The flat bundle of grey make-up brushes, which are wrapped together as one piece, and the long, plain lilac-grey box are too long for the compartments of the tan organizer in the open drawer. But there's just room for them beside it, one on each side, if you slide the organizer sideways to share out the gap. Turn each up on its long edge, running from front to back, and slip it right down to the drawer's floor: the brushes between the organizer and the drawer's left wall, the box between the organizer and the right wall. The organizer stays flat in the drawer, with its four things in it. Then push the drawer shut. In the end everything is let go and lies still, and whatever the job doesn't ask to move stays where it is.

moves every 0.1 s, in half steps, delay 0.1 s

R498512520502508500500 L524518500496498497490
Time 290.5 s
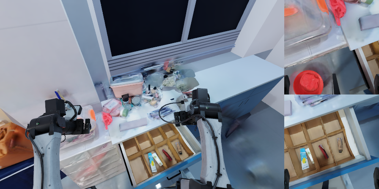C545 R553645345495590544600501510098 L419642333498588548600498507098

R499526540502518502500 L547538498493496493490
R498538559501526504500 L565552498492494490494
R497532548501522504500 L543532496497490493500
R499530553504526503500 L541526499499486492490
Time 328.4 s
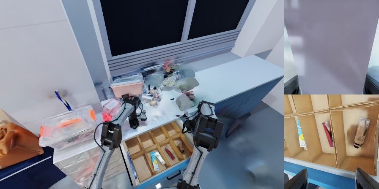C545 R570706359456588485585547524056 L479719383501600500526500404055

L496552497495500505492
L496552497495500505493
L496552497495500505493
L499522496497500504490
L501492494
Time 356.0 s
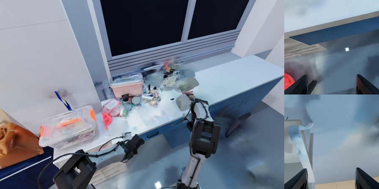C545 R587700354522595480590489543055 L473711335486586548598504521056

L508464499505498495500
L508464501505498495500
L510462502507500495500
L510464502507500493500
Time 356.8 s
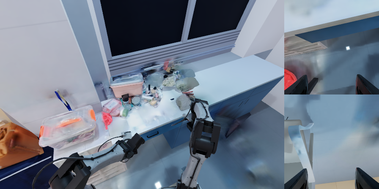C545 R587700354522595480590489543055 L473706334486587547598505521056

L512478510509500494500
L512480510510500492500
L512480510510500492500
L510480510510500492500
L511480508509500494500
L511480508507500493500
L510480510507500493500
L510480510510498492500
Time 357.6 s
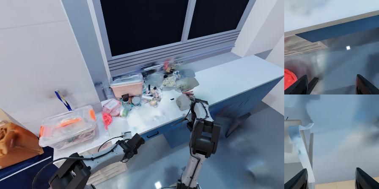C545 R587700354522595480590489543055 L473706333486587547598505521056

L510480510510498492500
L510480510510500492500
L510482510509500494500
L510482510509500494500
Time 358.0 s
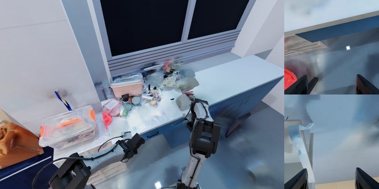C545 R587700354522595480590489543055 L473706333486587547598505521056

L508482510509500494500
L508482510509500494500
L508482510507500493500
L508482510507500493500
L508482510507500493500
L510480510509500494500
L510480510509500494500
L508482510507500493500
L509484508507500495500
L509486508507500495500
L509486508507500495500
L509486508507500495500
L507486507507500495500
L507486507507500495500
L507486507507500495500
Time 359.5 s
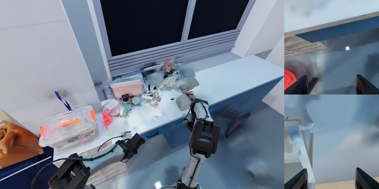C545 R587700354522595480590489543055 L473705334486587548598504521056

L507488507505500495500
L507490507505500495500
L507490507505500497500
L507490507505500497500
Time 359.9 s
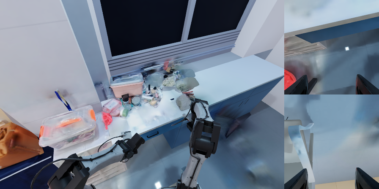C545 R587700354522595480590489543055 L473705334486587548598504521056

L507490507505500495500
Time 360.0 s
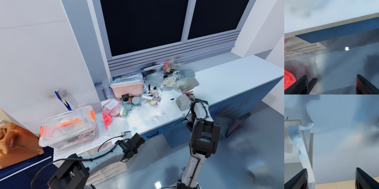C545 R587700354522595480590489543055 L473705334486587548598503521056

done
